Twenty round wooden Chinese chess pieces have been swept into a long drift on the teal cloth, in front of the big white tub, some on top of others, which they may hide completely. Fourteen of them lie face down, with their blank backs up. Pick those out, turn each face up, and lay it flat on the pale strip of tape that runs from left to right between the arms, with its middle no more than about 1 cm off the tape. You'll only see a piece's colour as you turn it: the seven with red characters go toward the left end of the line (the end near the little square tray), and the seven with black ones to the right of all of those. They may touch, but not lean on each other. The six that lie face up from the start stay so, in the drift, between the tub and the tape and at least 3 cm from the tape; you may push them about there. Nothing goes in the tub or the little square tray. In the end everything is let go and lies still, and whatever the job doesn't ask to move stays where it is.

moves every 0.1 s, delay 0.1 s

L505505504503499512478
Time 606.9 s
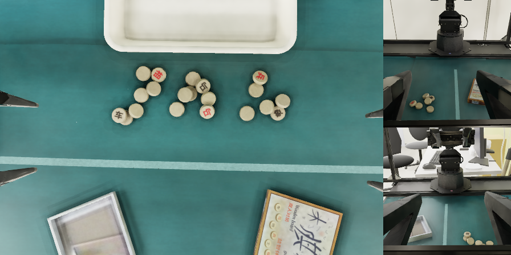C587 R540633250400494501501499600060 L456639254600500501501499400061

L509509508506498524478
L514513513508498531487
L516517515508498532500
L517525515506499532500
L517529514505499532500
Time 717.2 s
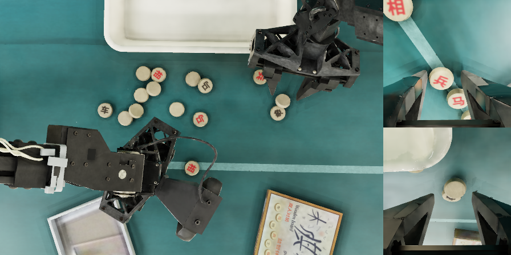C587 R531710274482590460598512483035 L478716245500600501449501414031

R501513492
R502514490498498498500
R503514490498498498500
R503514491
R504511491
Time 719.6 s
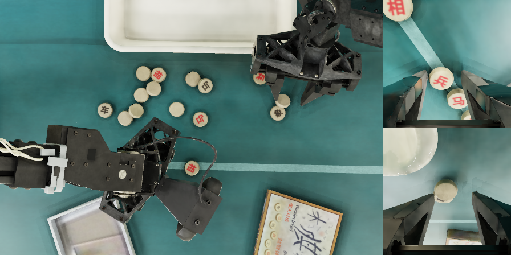C587 R534712272486589457599509485035 L478716245500600501449501414031

R495493506502502502500
R495493506502502502500
R496493506
R496495505
R498496503
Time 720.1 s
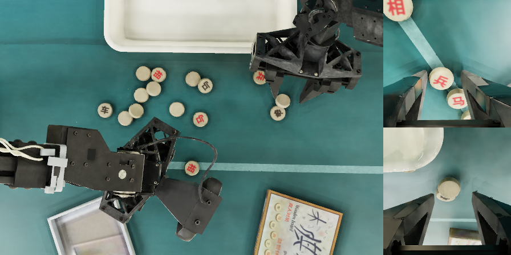C587 R533710273484590459598510484035 L478716245500600501449501414031

R499498502
hold
hold
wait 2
R500505497
R498509496
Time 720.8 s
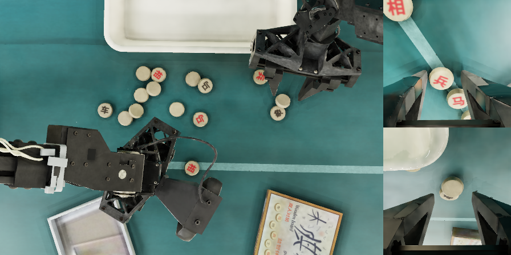C587 R532710273484590459598511484035 L478716245500600501449501414031

R498511494
R500514492
R502514490
R503514490
R504515489
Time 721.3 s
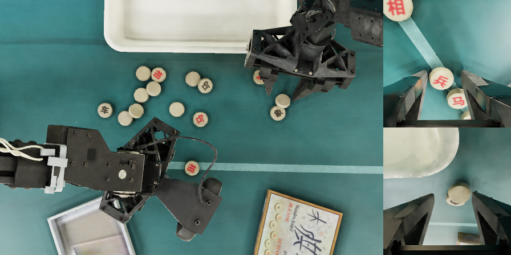C587 R530712273481590461598512482035 L478716245500600501449501414031

R503514490
R503511492
R505509492
R505507493
R505508493
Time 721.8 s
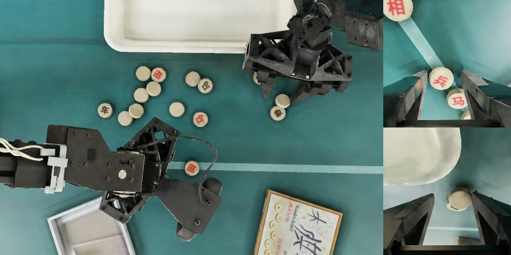C587 R530714272481590461598512482035 L478716245500600501449501414031

R504507493
R505508492
R503505495
R502503497
R502502499
hold
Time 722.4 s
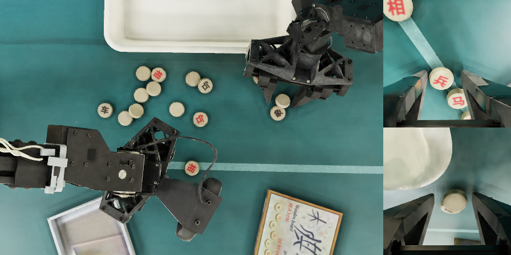C587 R531715271483590459598511484035 L478716245500600501449501414031

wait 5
R501493503
R503487506
R503483508
R501479511
R499484510
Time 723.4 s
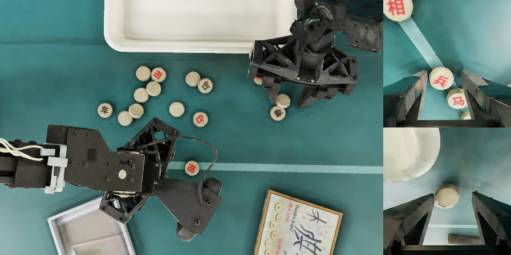C587 R533713271486589458599509485035 L478716245500600501449501414031

R496488508502501503500
R495492507502501503500
R495492506502501502500
R496493506
R496493507
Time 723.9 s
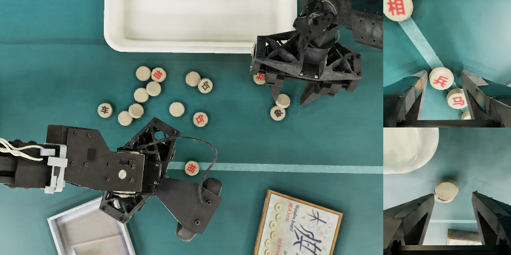C587 R533711272485590458598509485035 L478716245500600501449501414031

R497495505
R497496504
R498497501
hold
hold
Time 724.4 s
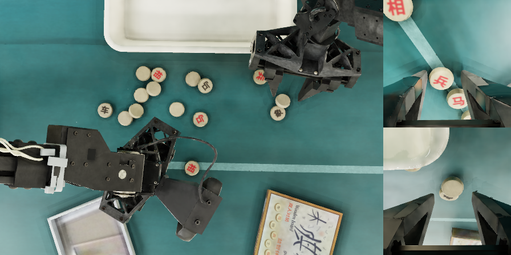C587 R532710273484590459598511484035 L478716245500600501449501414031

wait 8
R500505498
R498509496
R499511495
R501513492
R501513491
R503514490497498498500
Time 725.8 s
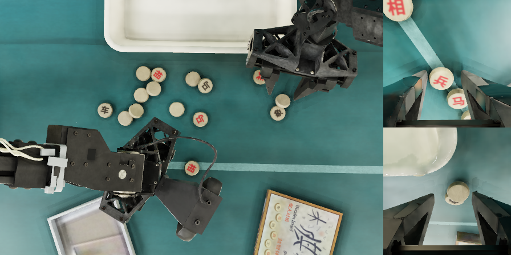C587 R531711273481590461598513483035 L478716245500600501449501414031

R503515489497498498500
R503514491
R504511492
R505508492
R504507492
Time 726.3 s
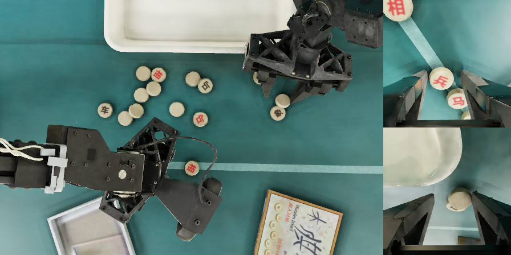C587 R530714272482590460598512483035 L478716245500600501449501414031

R505507493
R505507493
R505507493
R504505494
R503503496
R501502499
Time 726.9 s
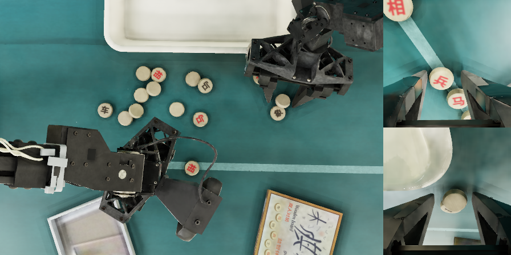C587 R531715271483589458598511484035 L478716245500600501449501414031

hold
hold
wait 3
R500500500500500500475
R500500500500500500475
R500500500500500500486
